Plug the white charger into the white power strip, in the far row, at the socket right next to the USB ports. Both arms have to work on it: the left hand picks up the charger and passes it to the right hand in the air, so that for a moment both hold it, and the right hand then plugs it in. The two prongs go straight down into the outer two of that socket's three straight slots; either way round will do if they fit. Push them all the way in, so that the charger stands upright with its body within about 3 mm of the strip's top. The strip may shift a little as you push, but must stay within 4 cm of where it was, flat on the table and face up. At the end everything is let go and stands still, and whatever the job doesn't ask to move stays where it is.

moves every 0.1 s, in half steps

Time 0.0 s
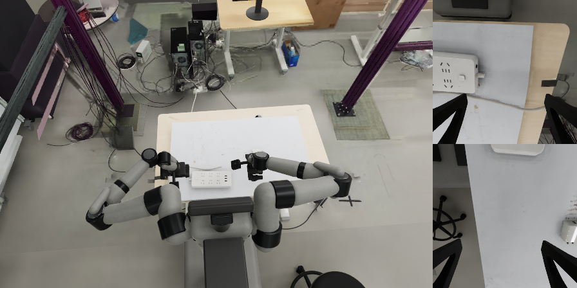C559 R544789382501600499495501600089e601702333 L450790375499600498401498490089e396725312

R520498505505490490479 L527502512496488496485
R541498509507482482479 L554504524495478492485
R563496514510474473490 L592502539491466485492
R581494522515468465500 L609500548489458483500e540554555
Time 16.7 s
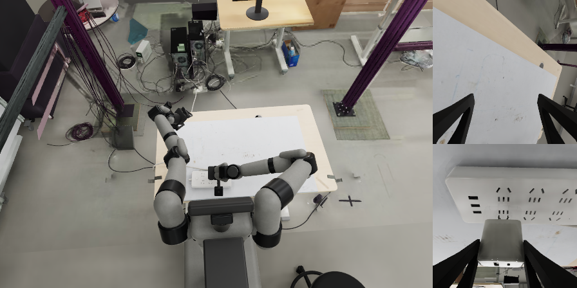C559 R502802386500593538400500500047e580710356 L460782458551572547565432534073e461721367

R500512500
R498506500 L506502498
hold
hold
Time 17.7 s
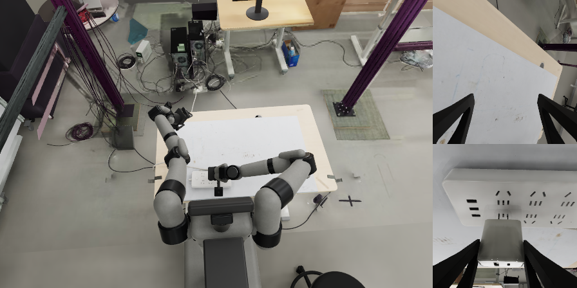C559 R502804386500593538400500500047e580712356 L460782458551572546565432534073e461722367

R500508502
R500506500
hold
hold
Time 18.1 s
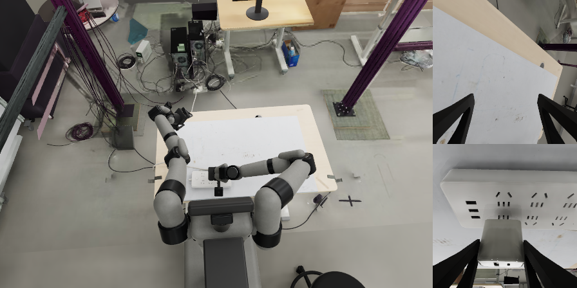C559 R502805387500593538400500500047e580712356 L460782458551572546565432534073e461722367

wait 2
R500508500
R500512500
R498516498
R498516498
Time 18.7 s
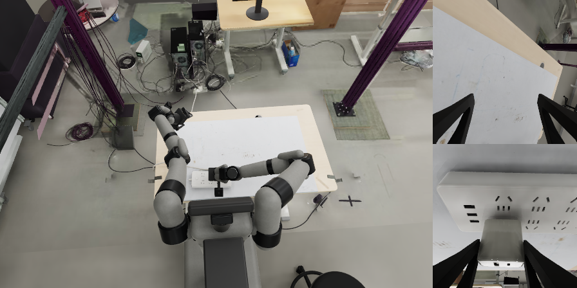C559 R502807387500593538400500500047e580714356 L460782458551572546565432534073e461722367

R498514498
R500512498
R500506498
R500506498
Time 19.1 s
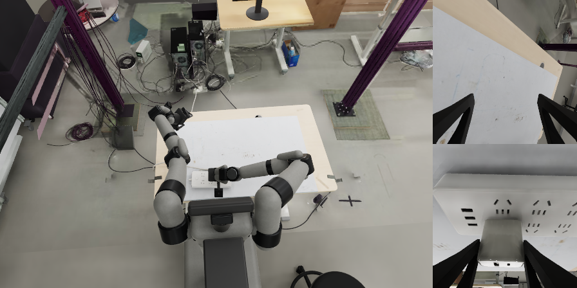C559 R501808387500592538400500500047e579715357 L460782458551572546565432534073e461722367

R500506498
R500506498
R500506498
R500506496
R500506496
R502506496
R502506496
R500506496
R502506496
R502506496
R502506496
R502504496498500500524
R502504496498500500524
R501484490498500498521
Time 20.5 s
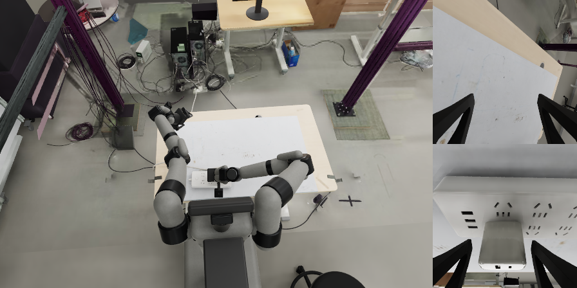C559 R502809387499593538400499500066e579715357 L460782458551572546565432534073e461722367

R499460486
R499432482
R505416484
R505426492
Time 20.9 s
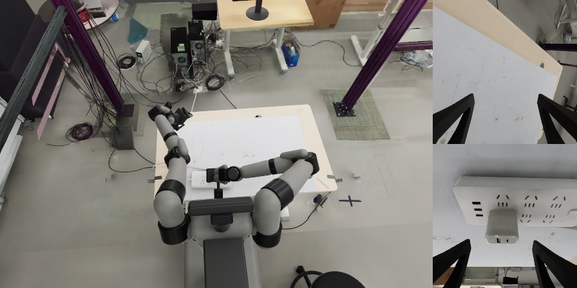C559 R501797382499593537400500499069e582708355 L460782458551572546565432534073e461722367

R504442498
R504468500
R502486500
R500494502
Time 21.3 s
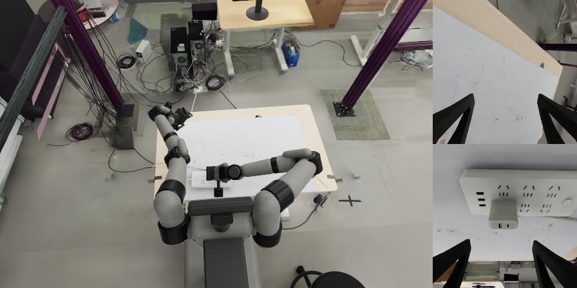C559 R501793382500593537400500500069e583705353 L460782458551572546565432534073e461722367

R500494500
R500494500
R500494500
R500494500
R500496500
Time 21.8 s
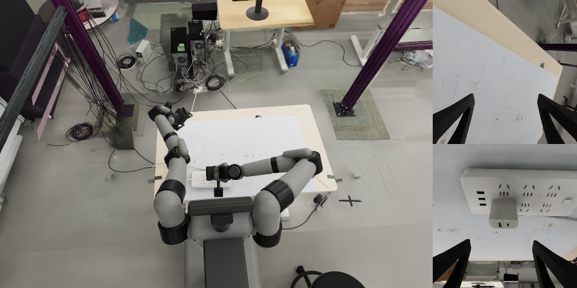C559 R501792382500593537400500500069e583704353 L460782458551572546565432534073e461722367

hold
hold
hold
hold
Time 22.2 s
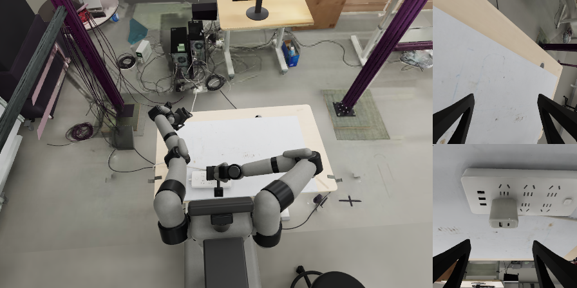C559 R502792382500593537400500500069e583704353 L460782458551572546565432534073e461722367

hold
hold
hold
hold
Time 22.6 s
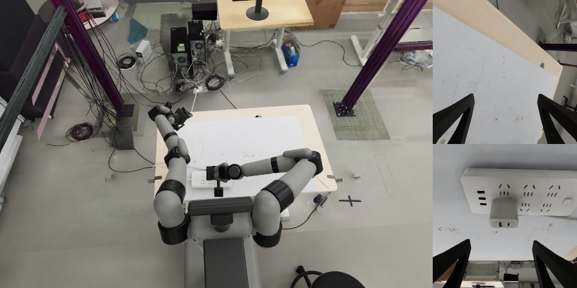C559 R502792382500593538400500500069e583704353 L460782458551572546565432534073e461722367

hold
hold
hold
hold
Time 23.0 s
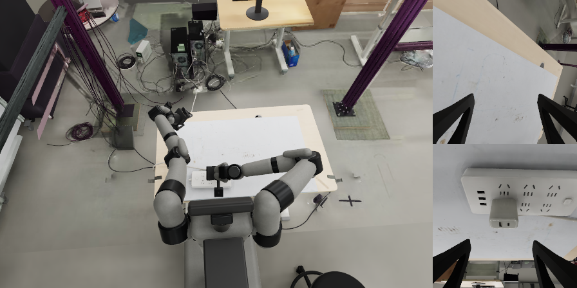C559 R502792382500593538400500500069e583704353 L460782458551572546565432534073e461722367

done
